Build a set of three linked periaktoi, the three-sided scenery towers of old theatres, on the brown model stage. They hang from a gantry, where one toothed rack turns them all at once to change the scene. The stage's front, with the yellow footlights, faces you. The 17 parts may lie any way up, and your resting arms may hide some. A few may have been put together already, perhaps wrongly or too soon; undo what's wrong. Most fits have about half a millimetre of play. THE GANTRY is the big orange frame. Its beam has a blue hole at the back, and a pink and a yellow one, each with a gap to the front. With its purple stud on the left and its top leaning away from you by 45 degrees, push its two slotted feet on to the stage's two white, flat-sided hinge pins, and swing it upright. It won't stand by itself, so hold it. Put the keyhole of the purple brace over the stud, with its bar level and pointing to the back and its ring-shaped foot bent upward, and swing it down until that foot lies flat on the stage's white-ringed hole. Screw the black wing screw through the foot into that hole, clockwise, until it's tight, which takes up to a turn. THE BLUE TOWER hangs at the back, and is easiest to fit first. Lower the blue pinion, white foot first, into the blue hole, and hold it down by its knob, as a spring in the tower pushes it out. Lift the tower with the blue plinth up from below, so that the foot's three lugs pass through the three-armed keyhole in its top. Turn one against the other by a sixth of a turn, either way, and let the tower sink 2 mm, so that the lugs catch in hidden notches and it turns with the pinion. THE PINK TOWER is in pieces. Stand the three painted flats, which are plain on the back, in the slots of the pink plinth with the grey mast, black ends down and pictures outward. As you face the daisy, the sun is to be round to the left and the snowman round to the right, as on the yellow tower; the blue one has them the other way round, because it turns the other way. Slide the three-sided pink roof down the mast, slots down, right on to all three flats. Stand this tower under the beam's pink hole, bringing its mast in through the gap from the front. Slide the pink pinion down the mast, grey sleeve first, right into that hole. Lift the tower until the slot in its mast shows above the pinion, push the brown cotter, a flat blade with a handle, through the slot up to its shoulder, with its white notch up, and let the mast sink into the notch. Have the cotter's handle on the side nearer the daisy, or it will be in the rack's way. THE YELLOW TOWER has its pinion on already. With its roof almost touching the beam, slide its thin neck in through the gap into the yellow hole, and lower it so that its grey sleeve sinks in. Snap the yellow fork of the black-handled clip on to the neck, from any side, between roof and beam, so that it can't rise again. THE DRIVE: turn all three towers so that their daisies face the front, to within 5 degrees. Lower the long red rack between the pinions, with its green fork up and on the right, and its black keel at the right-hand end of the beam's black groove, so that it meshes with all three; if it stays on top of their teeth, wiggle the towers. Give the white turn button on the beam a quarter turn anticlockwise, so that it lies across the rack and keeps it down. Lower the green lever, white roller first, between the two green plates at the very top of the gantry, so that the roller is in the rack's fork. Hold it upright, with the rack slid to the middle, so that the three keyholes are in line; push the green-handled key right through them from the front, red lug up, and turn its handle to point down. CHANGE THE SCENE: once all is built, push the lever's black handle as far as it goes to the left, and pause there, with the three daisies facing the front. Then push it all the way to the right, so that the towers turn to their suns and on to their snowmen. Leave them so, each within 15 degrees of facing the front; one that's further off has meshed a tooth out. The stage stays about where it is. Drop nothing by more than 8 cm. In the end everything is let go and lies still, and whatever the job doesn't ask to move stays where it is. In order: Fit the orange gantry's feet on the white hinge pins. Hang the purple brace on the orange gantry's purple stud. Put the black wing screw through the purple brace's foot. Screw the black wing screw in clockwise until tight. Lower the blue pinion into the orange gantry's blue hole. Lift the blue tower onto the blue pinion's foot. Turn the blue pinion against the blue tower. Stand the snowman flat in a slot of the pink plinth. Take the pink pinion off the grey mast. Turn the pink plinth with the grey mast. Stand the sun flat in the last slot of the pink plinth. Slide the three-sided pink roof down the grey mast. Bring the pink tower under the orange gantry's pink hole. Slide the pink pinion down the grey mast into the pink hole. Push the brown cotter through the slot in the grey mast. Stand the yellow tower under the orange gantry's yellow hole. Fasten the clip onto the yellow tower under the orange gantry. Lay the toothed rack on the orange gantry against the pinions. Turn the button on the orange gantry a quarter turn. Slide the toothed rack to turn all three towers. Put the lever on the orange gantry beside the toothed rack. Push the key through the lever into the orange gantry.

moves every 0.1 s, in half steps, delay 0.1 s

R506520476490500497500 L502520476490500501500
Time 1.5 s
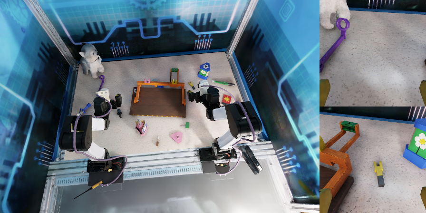C563 R550728393472539588595496532093 L416728385496540592599492508093

R512540455480500496500 L502540454480502500500
R516556433470500493500 L502558432470502501500
R515542443476500496500 L503544440476504502500
R536498451468504493500 L491500441467504505500
R556464453461508491500 L477464438459504507500
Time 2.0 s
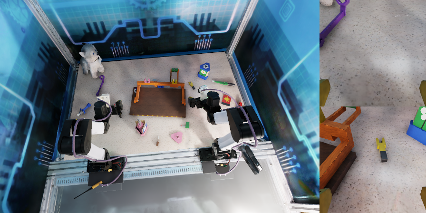C563 R552735385474551582595498532093 L416736376496552585599493509093

R566434455453510488500 L469432439451506508500
R562430455445510489500 L465428443441506507500
R556458431431510490500 L473456419428508502500
R552474404422512491500 L479474392418508499500
R550460390424514494500 L484458378422508495500
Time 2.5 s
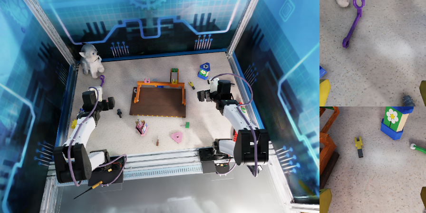C563 R565718382485569571598498522093 L408718371492569571599500511093

R550436386430516494500 L488428381432508492500
R548414408452516494500 L488408403454504494500
R544408425468516493500 L489406421472502496500
R536430435476512494500 L498430432480502494500
R529446440480510494500 L501446440484504495500
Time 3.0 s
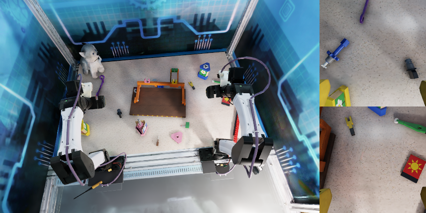C563 R573701371492585552599501513093 L402702358491586551599503512093

R518472451484506497500 L508466455488504495500
R511486463488504497500 L511478467494504496500
R508490473492502495500 L510484477496504496500
R510486481 L508482483
R509484487 L507482489
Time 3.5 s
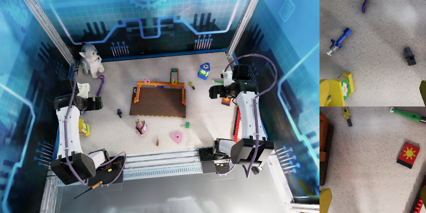C563 R574698366493589546599502510093 L402699353492589545599502512093

R509482489 L505480490
R509484493 L504480494
R506488495 L502486496
R502494496 L502494498
hold
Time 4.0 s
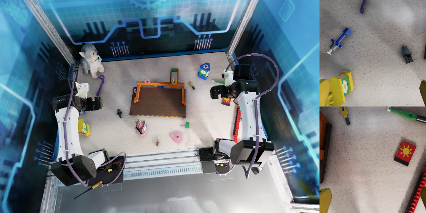C563 R575696365496589546600500509093 L403696352494589546599501511093

hold
hold
hold
R487490513508490503500 L495488530514502503500
R474480526512480503500 L491474557526504504500
R465472535518474504500 L487464577534504507500
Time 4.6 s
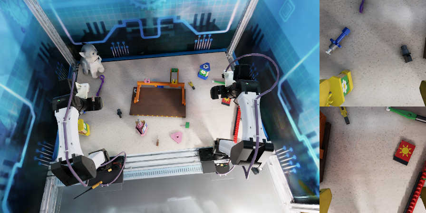C563 R576696365496589546599499510093 L403696352494588546599501510093

R453472554518466506500 L484470599538506505500
R440482569513460509500 L480482613536508505500
R437490575511460509500 L481492611532508503500
R431500578509458511460 L479500611532508503462
R427502576509458511460 L479502611532508503462
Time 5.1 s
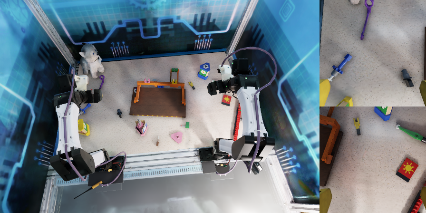C563 R570692372488586549596498526083 L401693366495580560600501507084

R425500578509458511460 L479508609530508503481
R419502577509456511478 L481520611528508502500
R415506577509456511488 L481524611528508502500
R416508571509458511500 L481524605526508502500
R412512569509456513500 L481528603528510502500
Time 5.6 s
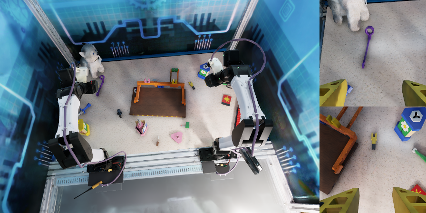C563 R560693384476585547588499547032 L398694384498570571600501503056

R408514568509456513500 L481530603530510505500
R410514565509458513500 L484526597530510505500
R404520562509456513500 L486532595532512505500
R403524558509456515500 L486534593532512505500
R403524556509458515500 L486536589532512505500
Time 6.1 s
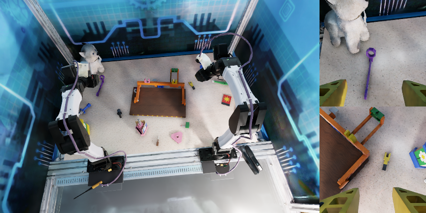C563 R547695395464583542575499566032 L395699400501560580600502497056

R399528552509458515500 L487550583530512505500
R396530547509456515500 L490562575526510504500
R394532545509456515500 L490570571524510504500
R394536539507458517500 L493582554516510501500
R397538533507460517500 L497588538508508499500
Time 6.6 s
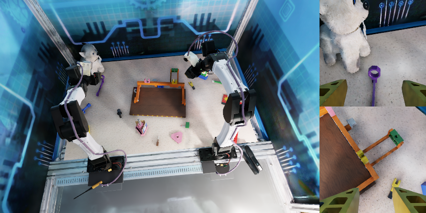C563 R532700404452580536559499581032 L392709414506551586600503491056

R399538530507460517500 L498594526502506496500
R414532525505466514500 L500580518
R410536520505464514500 L503582514500504498500
R404542518505462516500 L501582512
R392552517505460516500 L501590512502504498500
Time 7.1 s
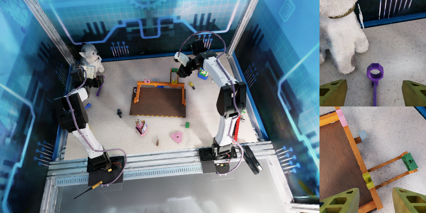C563 R519705409444577529543497590032 L392722418509551585599501489056

R413546509503468514500 L503576506
R415550505501468514500 L504554500
R415552503501468514500 L504530498
R403562506501466516500 L502520500
R414562497497470514500 L502524496
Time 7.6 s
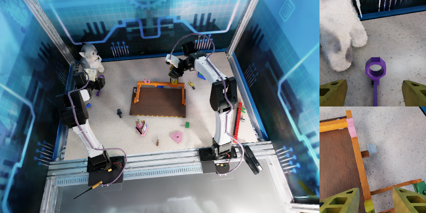C563 R507711412437575522528495596032 L392730420510551585599500488056

R420564491495472514500 L502526496
R429558490495476514500 L502526496
R432554494495478514500 L502520498
R437556491495478512500 L500508500
R445550489493480511500
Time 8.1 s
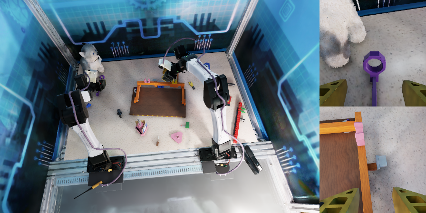C563 R497720412434574514516496599032 L392733419511551585599500487056

R453546486493484509500
R457542486493486509500
R461542485491488509500
R461544485491488509500
R461546485491488509500
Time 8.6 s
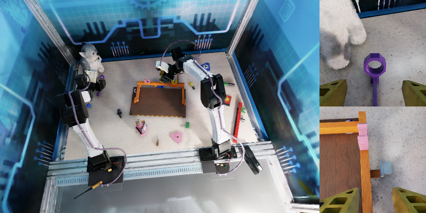C563 R493724412433573511512497599032 L392733420511550586599501487056

R461546487491488509500
R461544485491488509500
R465538485491488509500
R469532485491490509500
R471528486491490509500
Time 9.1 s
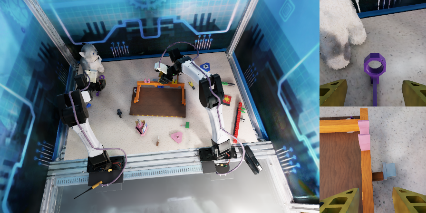C563 R492727412433574509511497599032 L392733420511550586599500487056

R471530486491490509500
R471530486491490507500
R473534484491490507500
R477530484491492507500
R485516489494494505500
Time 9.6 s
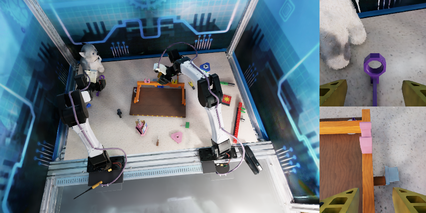C563 R489729411431573506508499600032 L392733420511550586599500487056

R493504493
hold
hold
hold
hold
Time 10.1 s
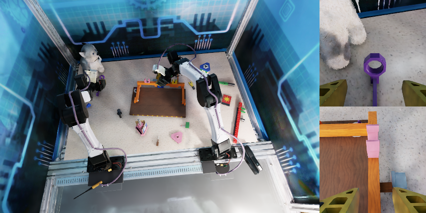C563 R488730410429571503506501600032 L392733419511550586599500487056

hold
R502502500
hold
R502504500
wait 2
R490506505504502498505
R477508510506504499505
R471516508506502499500
R471522506
R479522506502504496500
R487516509502506496500
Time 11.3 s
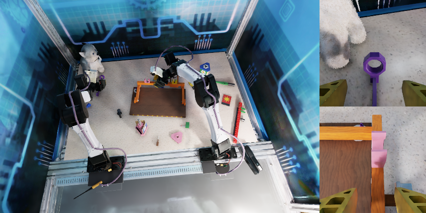C563 R483733409429570502503500600036 L392733419511551586599500487056

R491514511500508496500
R493512511500508496500
R495510510500508496500
R493508509502506496500
R493506509502506496500
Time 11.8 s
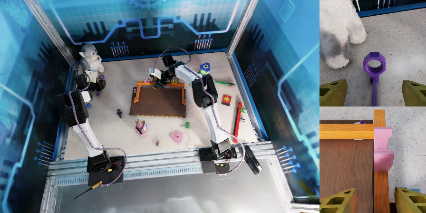C563 R481736409429571502503501600036 L392733419511551586599500487056

R495506510502506496500
R497506510500506496500
R499500512502508498500
R499498512502508498500
R499496512502506498500
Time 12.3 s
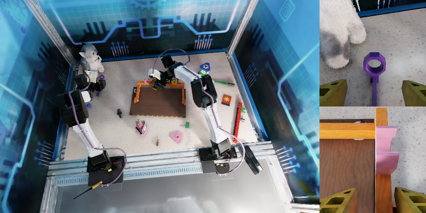C563 R480737409429571502503501600036 L392733419511551586599500487056

R501498510502506496500
R501498508500506496500
R499496508
R499494506
hold
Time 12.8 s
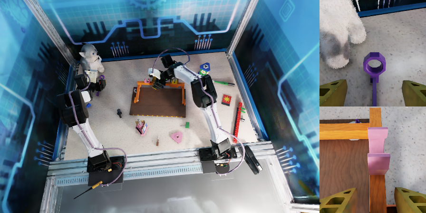C563 R480737410430572504506500600036 L392733419511551586599500487056

hold
R502504496
R500504496
R500504496
R500504496
R500502496
R500502498
hold
R502502498500500500463
R502500498500500500463
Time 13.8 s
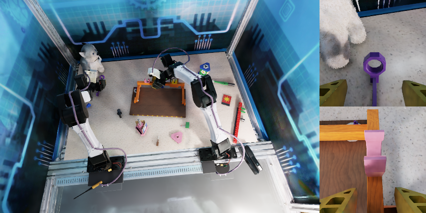C563 R480737410431572505506500600025 L392733419511551586599500487056

R500500498500500500485
R502500500500500500487
R502500500500500500487
R502500500502500500487
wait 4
R499488512516500501490
R496476526534502501490
R496464522542502500490
R494456518546502498490
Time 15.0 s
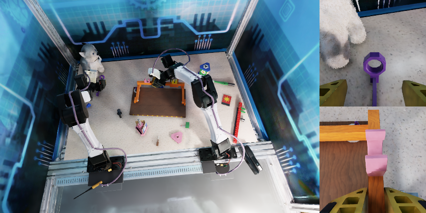C563 R480736410430571507507496600014 L392733419511551586599500487056

R495454514549502496490
R495452512550502496490
R495452510550504496490
R495452508550504496490
R496452506549504496490
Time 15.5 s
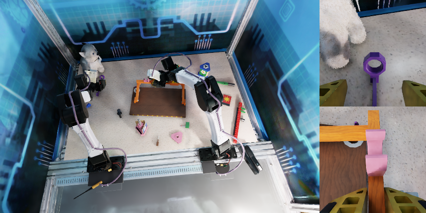C563 R480730408430568522507475597014 L392733419511551586599500487056

R496452506549504496490
R496454504549504496490
R496452502549504496490
R496452500550506496490
R496452498550506496490
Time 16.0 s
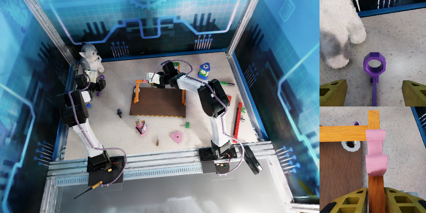C563 R480724405431562537506454589014 L392733419511551586599500487056

R496452496550506498490
R498454496548506498490
R499454494548506498490
R499454492548506498490
R499454490548506498490
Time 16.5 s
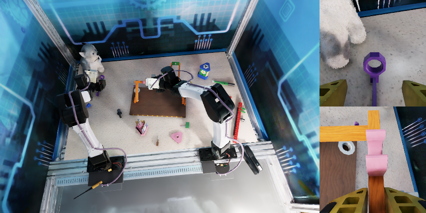C563 R480718400432553551505435575014 L392733419511551586599500487056

R499454490546508498490
R499454488546508500490
R499452488548508500490
R501452486548508500490
R501452486548508500490
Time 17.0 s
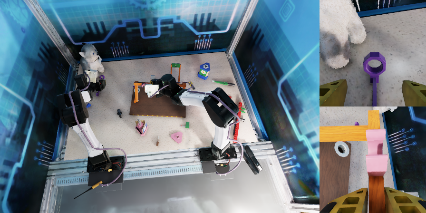C563 R479715394433541561504419559014 L392733419511551586599500487056

R501450484548508502490
R502450482548508502490
R502448482548508504490
R504444480550510504490
R504448478548508504490
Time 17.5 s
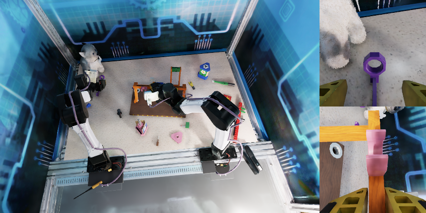C563 R479712388433527569503408539014 L392733419511551586599500487056

R504450476546508506490
R504456478540508505490
R504464480538506505490
R504468482534506505490
R504470482532506505490
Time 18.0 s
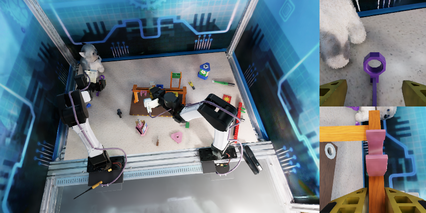C563 R479711381433514573501402520014 L392733419511551586599500487056

R503470484528506506490
R503468486528506506490
R503476486524506504490
R503482488520504504490
R503486490516504503490
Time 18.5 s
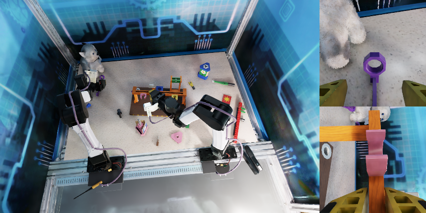C563 R478711378434506575500400509014 L392733419511551586599500487056

R503486492512504503490
R503490492512504503490
R503494492510504501490
R501500490510502501490
R501502490508502501490
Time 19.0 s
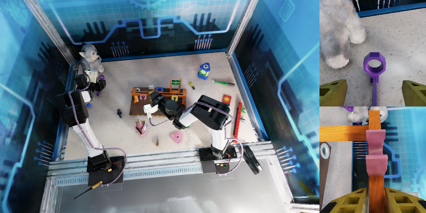C563 R478711376434503575500400504014 L392733419511551586599500487056

R503502492506502501490
R502500496
hold
hold
hold
hold
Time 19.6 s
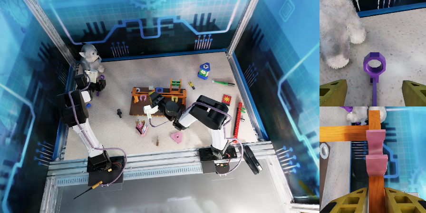C563 R478712375434501575500400501014 L392733419511551586599500487056

hold
hold
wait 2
L502506504496500502500
L503512510490498501500
L503514516490498501500
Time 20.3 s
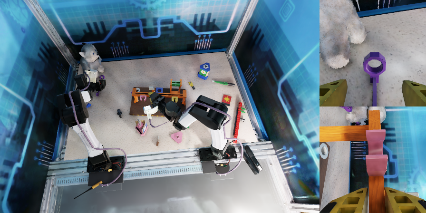C563 R478712375434501575500400501014 L392733420511551585599500487056

L504520520488498501500
L507532517488498501500
L509536517486498501500
L513536517488500501500
L514530519490500501500
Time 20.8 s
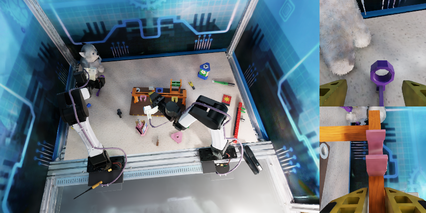C563 R478712375434501575500400501014 L390733424510553584599500488056

L516530519492500501500
L515530517492500501500
L515528511494500501500
L513526509494500501500
L513526511
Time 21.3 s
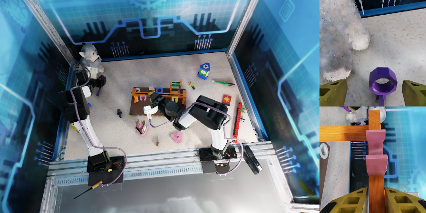C563 R478712375434501575500400501014 L391735427510555583599500488056

L515526513
L515528513
L515528511494500499500
L513526511
L513520509
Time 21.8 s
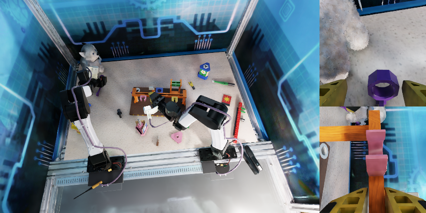C563 R478712375434501575500400501014 L391738428510555583599500488056

L514518505
L514516503
L514516503
L514518503
L512516503
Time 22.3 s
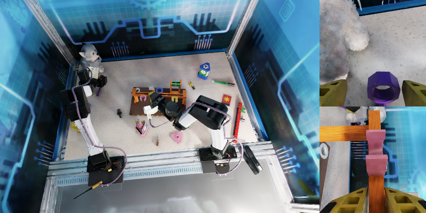C563 R478712375434501575500400501014 L391738429510555583599501488056

L506512501
L500506500
hold
hold
hold
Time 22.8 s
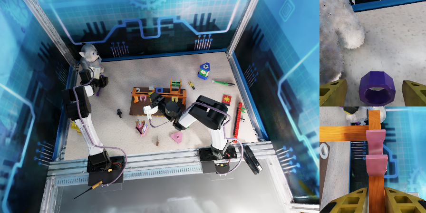C563 R478712375434501575500400501014 L393740429510557582599501488056

hold
L500500500500500500460
L500500500500500500460
L500500500500500500463
L500500500500500500470
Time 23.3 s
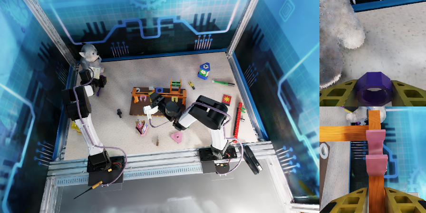C563 R478712375434501575500400501014 L393740429510557582599500488031

L500500500500500500470
L500500500500500500470
L500486496498502500490
L501474494
L500458496
L498440498502502500490
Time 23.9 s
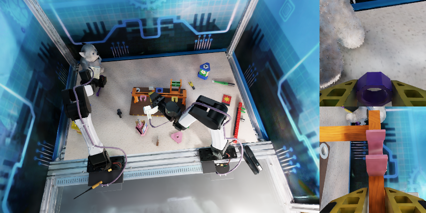C563 R478712375434501575500400501014 L393740429510558581599500488031

L500442498
L500442498506502503490
L500442500508502503490
L500440502510502503490
L498440502510502503490
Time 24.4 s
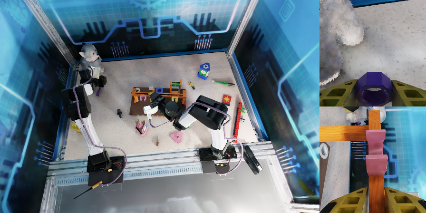C563 R478712375434501575500400501014 L393740429511561579599498488031

L498440502510502503490
L500444504512502503490
L502458504510502503490
L502482502
hold
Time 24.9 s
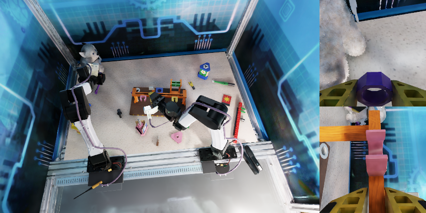C563 R478712375434501575500400501014 L393732429510557581599500488031

L502506500
L502508500
L502506500
L502506500
L502508500
L502506500
L500506500
L500508500
